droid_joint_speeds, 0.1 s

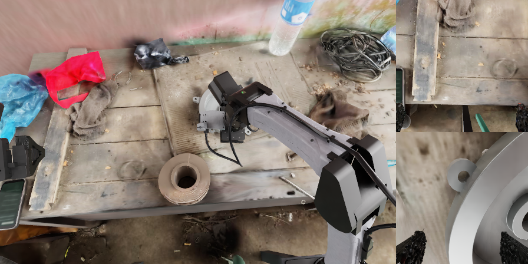R joints 28 124 100 -56 6 -57, 411 -103 49, 20 0 -98, 98 -9 20, 63. L joints 11 77 98 -84 5 10, 274 352 296, 45 0 -90, 1 -100 0, 94. Camera 109 17 704, 42 -3 -91, -7 -100 0

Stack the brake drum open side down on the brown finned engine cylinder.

[-0.01, 0.08, -0.01, 0.03, -0.02, 0.00, 0.34, 0.00, 0.00, 0.00, 0.00, 0.00, 0.00, 0.00]
